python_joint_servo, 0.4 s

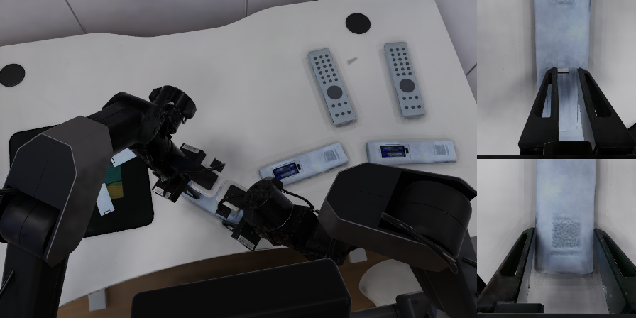R joints 51 125 -32 -47 -5 -4, 253 -17 13, 41 50 -76, 78 -63 0, 49. L joints -33 139 -101 50 -23 97, 301 48 34, -29 -34 -90, -77 63 0, 16. Camera 102 -1 778, 32 -5 -95, -15 -99 0
right.servo_j([0.887, 2.190, -0.565, -0.829, -0.084, -0.070])
right.gripper.move(0.049)
left.servo_j([-0.578, 2.421, -1.762, 0.869, -0.398, 1.693])
left.gripper.move(0.016)

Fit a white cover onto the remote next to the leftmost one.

right.servo_j([0.856, 2.058, -0.626, -0.625, -0.078, -0.068])
right.gripper.move(0.035)
left.servo_j([-0.493, 2.244, -1.607, 0.859, -0.385, 1.649])
left.gripper.move(0.041)
